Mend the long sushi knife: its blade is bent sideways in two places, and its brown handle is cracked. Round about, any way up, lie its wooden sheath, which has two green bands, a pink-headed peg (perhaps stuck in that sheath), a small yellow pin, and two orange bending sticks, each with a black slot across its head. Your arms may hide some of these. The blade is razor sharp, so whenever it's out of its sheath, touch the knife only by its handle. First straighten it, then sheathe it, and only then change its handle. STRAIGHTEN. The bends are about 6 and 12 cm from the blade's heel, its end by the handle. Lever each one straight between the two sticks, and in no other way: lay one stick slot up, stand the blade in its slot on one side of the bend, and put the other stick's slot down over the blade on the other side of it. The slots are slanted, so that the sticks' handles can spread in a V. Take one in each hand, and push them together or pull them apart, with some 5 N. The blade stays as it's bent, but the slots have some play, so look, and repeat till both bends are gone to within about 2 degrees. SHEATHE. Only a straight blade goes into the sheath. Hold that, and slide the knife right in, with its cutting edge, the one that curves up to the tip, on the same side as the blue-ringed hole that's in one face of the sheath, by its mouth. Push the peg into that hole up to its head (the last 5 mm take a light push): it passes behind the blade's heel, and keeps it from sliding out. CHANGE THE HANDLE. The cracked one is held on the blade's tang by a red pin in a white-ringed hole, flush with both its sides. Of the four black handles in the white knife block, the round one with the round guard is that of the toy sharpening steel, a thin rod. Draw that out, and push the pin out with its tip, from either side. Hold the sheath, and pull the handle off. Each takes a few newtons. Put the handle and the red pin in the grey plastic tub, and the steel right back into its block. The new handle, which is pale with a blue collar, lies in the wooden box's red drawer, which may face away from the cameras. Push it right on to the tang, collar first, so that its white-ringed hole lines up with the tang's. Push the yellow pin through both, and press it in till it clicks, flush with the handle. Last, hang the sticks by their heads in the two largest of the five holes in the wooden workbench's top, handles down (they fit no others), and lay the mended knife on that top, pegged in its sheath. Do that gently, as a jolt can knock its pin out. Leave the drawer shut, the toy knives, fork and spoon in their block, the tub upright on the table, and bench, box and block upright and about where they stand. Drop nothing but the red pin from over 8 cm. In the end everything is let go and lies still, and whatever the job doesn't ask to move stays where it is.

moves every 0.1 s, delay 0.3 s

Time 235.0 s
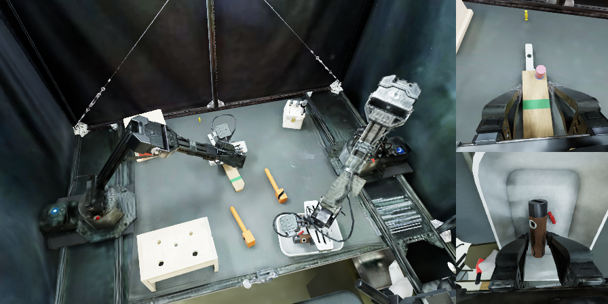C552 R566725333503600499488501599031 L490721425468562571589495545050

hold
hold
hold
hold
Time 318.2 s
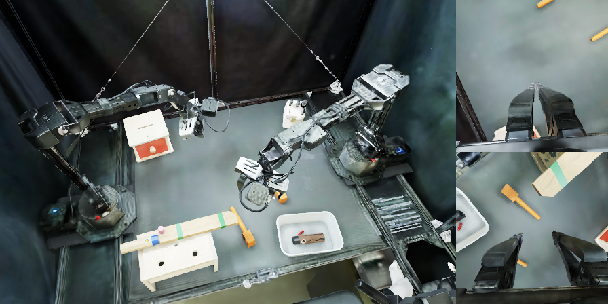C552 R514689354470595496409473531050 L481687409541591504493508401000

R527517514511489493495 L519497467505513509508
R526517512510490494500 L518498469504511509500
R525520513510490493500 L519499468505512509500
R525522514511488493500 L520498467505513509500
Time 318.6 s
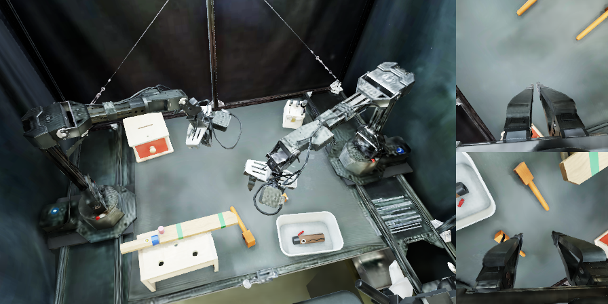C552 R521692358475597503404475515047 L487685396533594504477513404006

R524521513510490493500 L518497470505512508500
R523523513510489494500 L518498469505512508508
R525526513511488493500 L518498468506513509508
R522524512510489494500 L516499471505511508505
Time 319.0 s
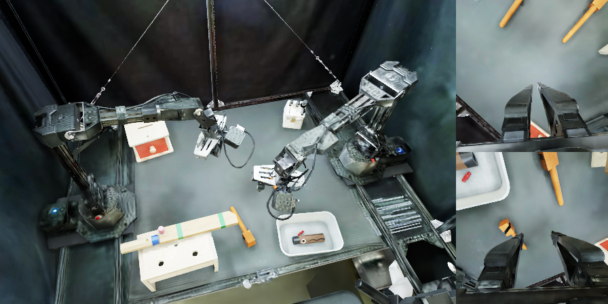C552 R528697361480597511402480499046 L494684385524597505461514409007

R521525512510490494500 L517499469505512508510
R522528513512489493500 L518499469506512509510
R521527512511489494500 L516499472505511508506
R522530513511489493500 L516499470505512508508
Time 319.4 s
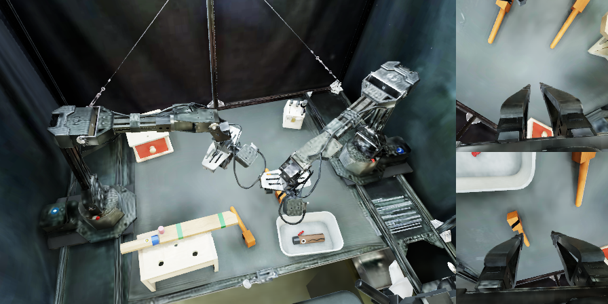C552 R535704364483597519402486484046 L500684373515599507447514416016

R523532514512488492500 L518499469505513508507
R521529513511489493500 L516498472505512507500
R516520509508494495500 L515499468505512507506
R510513507505498496500 L515500467505512507506
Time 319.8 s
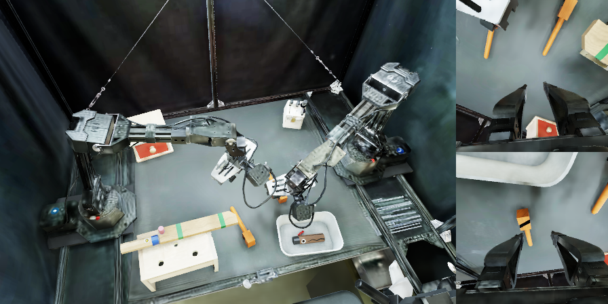C552 R540711367484595528405493470046 L506684363506599511435513425028

R507510506503500497500 L515501466505512508500
R507509507503500497500 L513503462505511507507
R507508506503500497500 L512503462505510506506
R506508506502500497500 L512503463505510505500
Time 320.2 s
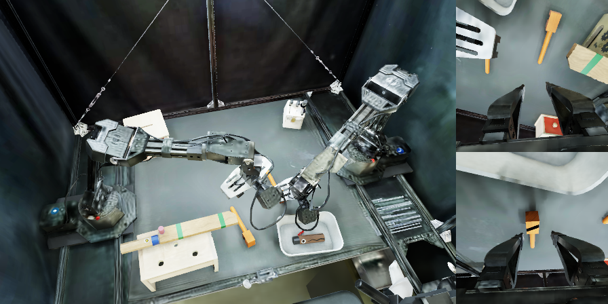C552 R543715368485593532407498462046 L512685351499599515424510436035

R505506504502500498500 L510507463504509506500
R503504503 L509510463504509505500
R502502502 L507510467503507504500
L503518475503506503500
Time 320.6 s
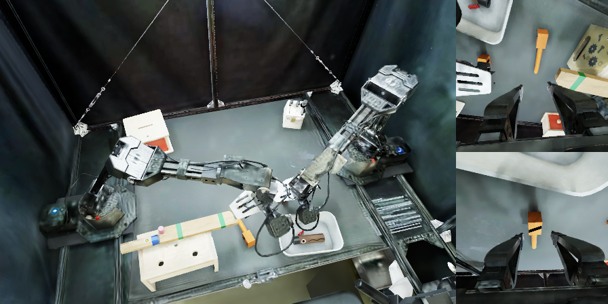C552 R544716369486593534407500462046 L517688338494598521416506446041

L500526482502505502500
L500524490502503501500
L497527497
L494528502
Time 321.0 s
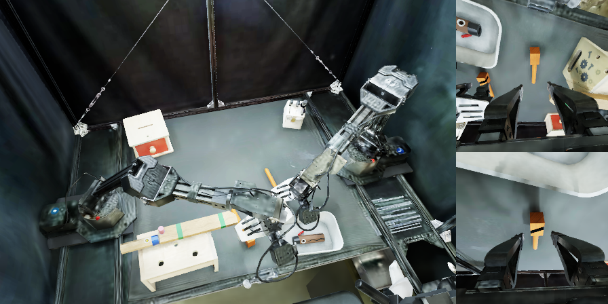C552 R545717370487593535407501462046 L519695327490597524412502453041

L494526505
L495512503
L497505504
L497503504
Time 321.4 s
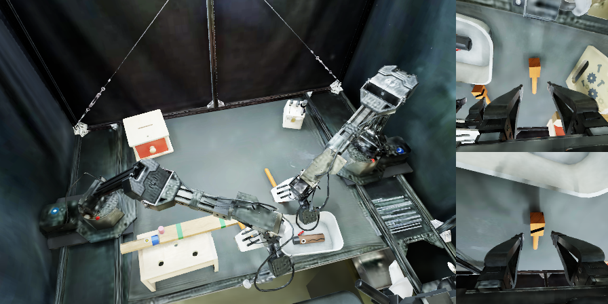C552 R545717370487593535407501462046 L518707325489596525411501455041

L497502504
L497500504
L497497504
L498496503
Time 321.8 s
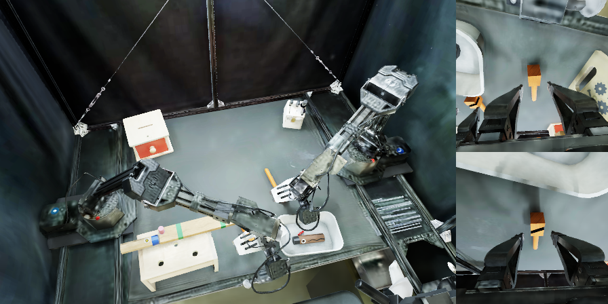C552 R545717370487593535408501462046 L517714326488596525410501455041

L498496503
L498496504
L498496504
L499494504
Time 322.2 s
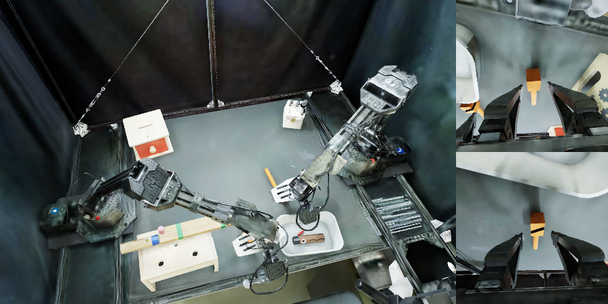C552 R545717370487593535408501462046 L517717326488596525410501456041

L499490503
L499488502
L500488503
L500488504
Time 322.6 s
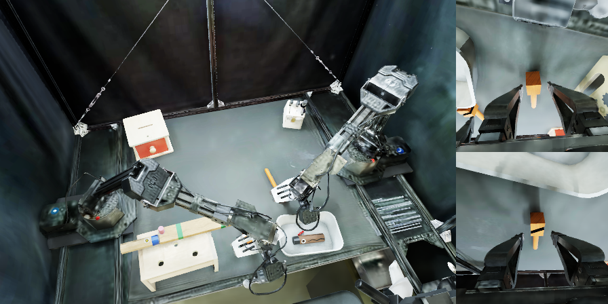C552 R545717370487593535408501462046 L516719326488596525410501456041

L500488503
L500491503
L499495502
L499498501
hold
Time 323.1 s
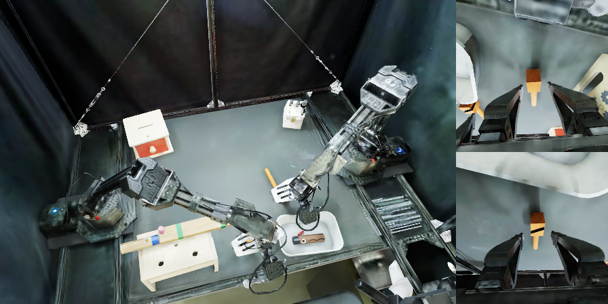C552 R545717370487593535408501462046 L516718326489596525410502456041

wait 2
R499510502 L500508502
R498519504 L499517504
R498525505499501500500 L498524503
R499527507 L498528505
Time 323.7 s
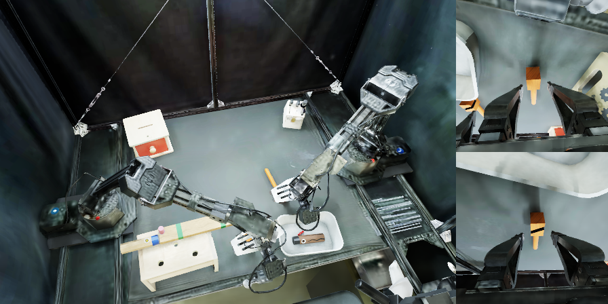C552 R545717370487593535408501462046 L516717327490596526410502455041

R499518506 L498522503
R499509504 L498516502
R500504503 L498511501
R501502504 L498510501
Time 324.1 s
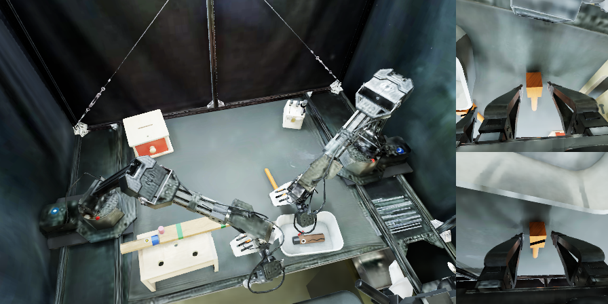C552 R544724370486593534408500462046 L516722328491596525411504455041

R501502504 L498510501
R501502503 L498508501
R500501502500500500464 L499505501500501501468
R501501501500500500464 L499503501500500501468
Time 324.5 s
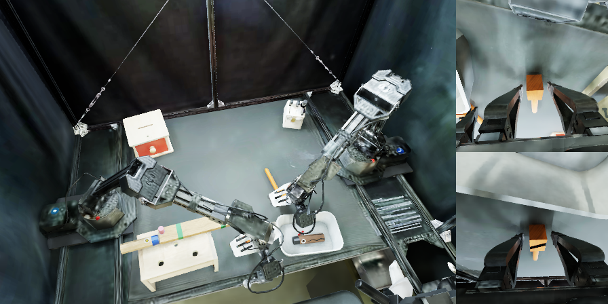C552 R544726370486593534408500462046 L516724328491596525411503455041

R501500501500500500477 L500502500500500501481
R500500501500500500485 L500501500500500500485
R500500501500500500485 L501501500500501500485
R500500501500500500485 L500501500500501500485
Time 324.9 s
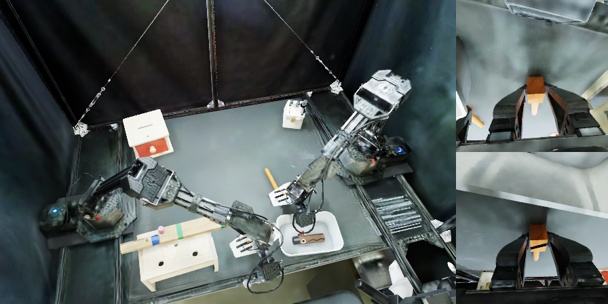C552 R544726371487593534407500462025 L515725328490596526411503455026

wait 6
R499484500499501500490 L502484498
R498468499498502501490 L504466497
R493456494494505504490 L507444495499499499490
R488453487490508508490 L510431495499498497490
R485453485488510510490 L510423494498497494490
